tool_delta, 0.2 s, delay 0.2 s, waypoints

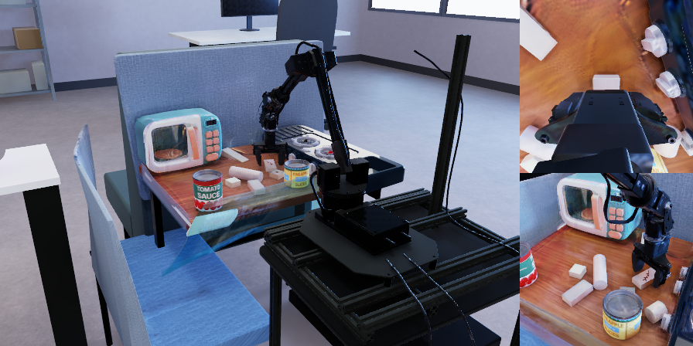R 29 483 1240, -1 100 1, 99 1 11, 50. Camera 503, 0 39 92, 100 0 0

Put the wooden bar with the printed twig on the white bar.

R498500501500498498500
